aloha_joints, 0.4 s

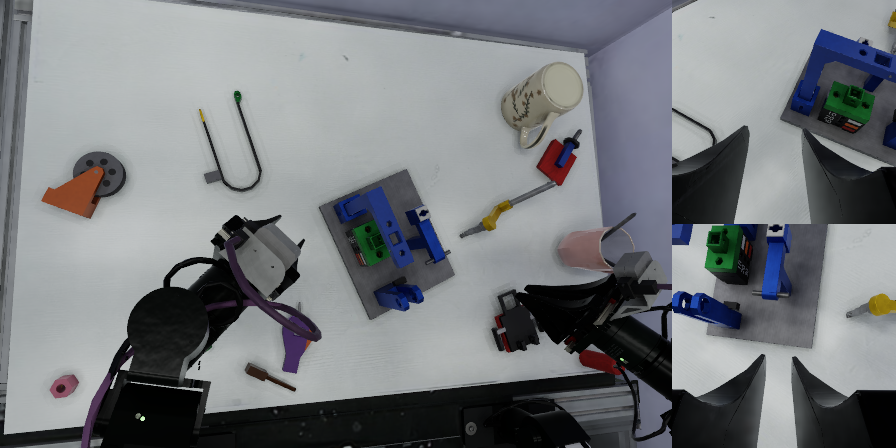R joints 3 54 51 -37 -31 -7, 256 -211 202, 64 54 -55, 51 -83 -22, 18. L joints -12 69 42 11 32 4, 345 144 209, 69 -69 -21, -69 -72 7, 39. Camera 297 199 700, 12 -23 -97, -2 -97 23
[-0.209, 1.199, 0.739, 0.195, 0.555, 0.064, 0.47, 0.050, 0.941, 0.889, -0.642, -0.533, -0.128, 0.22]

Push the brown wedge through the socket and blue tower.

[-0.147, 0.906, 0.711, -0.050, 0.440, -0.067, 0.48, 0.337, 1.056, 0.802, -0.310, -0.339, -0.079, 0.23]
